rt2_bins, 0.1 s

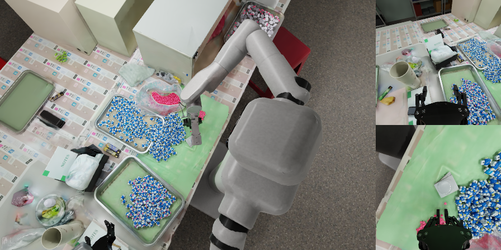R 280 -109 21, -6 11 -99, 83 56 1, 12. L 355 441 258, 76 -29 -59, -37 -93 -2, 70. Camera 147 189 1106, 14 -26 -96, -88 -48 0

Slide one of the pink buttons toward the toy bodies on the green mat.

0 128 128 126 128 128 128 208 128 128 128 128 128 128 0
